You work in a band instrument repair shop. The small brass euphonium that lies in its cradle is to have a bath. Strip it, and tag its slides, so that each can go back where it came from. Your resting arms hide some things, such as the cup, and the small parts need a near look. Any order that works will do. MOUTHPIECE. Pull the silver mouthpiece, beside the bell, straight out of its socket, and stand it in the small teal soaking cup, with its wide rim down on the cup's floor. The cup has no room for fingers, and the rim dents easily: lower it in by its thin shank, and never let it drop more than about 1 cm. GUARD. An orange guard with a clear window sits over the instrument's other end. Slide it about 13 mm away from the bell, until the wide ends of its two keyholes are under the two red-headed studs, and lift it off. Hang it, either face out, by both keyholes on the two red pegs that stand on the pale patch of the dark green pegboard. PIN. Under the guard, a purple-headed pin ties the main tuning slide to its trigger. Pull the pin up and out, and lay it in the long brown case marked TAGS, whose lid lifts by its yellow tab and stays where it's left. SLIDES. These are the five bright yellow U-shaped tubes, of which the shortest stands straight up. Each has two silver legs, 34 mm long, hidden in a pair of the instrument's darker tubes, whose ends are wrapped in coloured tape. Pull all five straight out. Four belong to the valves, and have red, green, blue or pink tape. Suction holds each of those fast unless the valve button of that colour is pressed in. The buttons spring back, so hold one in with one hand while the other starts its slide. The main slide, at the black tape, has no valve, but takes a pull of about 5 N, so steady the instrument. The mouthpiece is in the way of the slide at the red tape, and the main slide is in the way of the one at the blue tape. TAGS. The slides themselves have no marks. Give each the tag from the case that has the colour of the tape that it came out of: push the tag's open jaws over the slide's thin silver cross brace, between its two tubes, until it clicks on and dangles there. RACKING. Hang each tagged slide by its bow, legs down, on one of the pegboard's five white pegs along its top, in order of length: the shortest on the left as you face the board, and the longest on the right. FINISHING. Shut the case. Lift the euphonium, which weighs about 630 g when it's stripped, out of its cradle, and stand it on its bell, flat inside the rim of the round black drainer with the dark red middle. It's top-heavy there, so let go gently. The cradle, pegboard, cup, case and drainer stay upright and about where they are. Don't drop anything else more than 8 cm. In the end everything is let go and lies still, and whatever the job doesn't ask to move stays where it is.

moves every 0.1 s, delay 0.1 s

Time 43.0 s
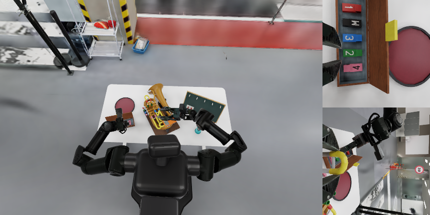C562 R489783388405524518519500598045e611766314 L417840388493593537598500520025e379770297

L497504503
L497501502
L497499502
L497499501
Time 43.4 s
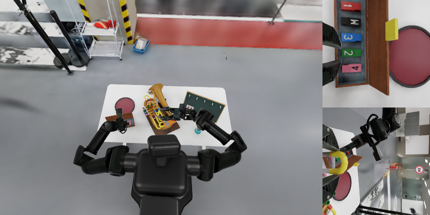C562 R489783388405524518519500598045e611766314 L417842388493593537598499520025e380771297

L497499501
L497499501
L497499501
L498499501
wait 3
L498507503500499500500
L498513505
L501510502
L502509502500499500500
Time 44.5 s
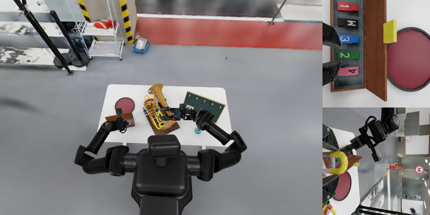C562 R489783388405524518519500598045e611766314 L415844390492593537598500521025e381772298

L501510504
L502511503499499499500
L501506503
L502505502
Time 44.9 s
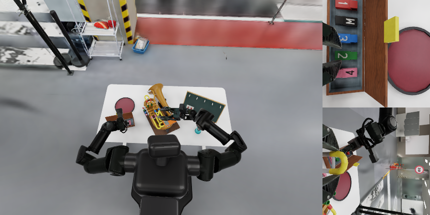C562 R489783388405524518519500598045e611766314 L415848391491593536597501522025e382774299

L502506502
L502507502500499499500
L502507502
L501507502
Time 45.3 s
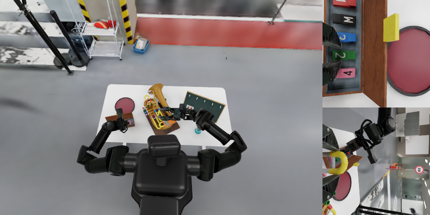C562 R489783388405524518519500598045e611766314 L415850392491593536597501523025e383775299

L502504502500499499483
L502502501500500499483
L502501500500500500487
L502501499500500500489
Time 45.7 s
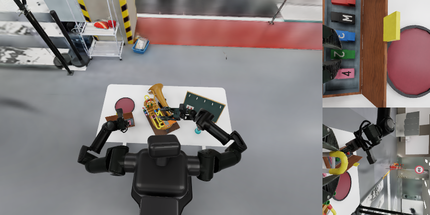C562 R489783388405524518519500598045e611766314 L415851393491593536597500523020e384775300

L502501499500500500489
L502501500500500499489
hold
hold
hold
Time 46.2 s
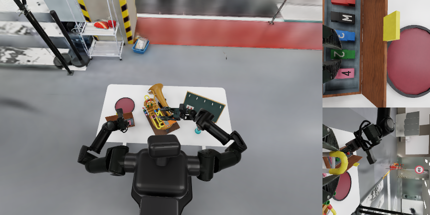C562 R489783388405524518519500598045e611766314 L415851393491593537597500523020e383775300

hold
L501486499
L501471499
L496453498
L496444493
L500443492502504501490
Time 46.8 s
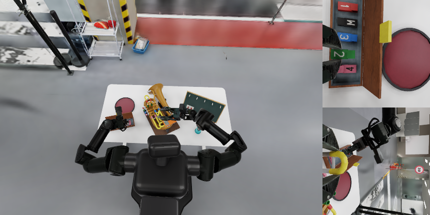C562 R489783388405524518519500598045e611766314 L416838391492593535597499524020e380771300

L504445493503507500490
L509462497504512499490e479462500
L512479502505517499490e484468502
L513488501504518499490
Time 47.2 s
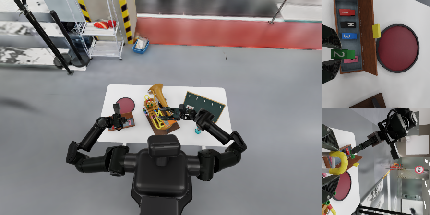C562 R489783388405524518519500598045e611766314 L420820388500592540599495510020e373760299

L515490502504518498490
L514489504504518498490
L514488505505518498490
L514488505505518498490
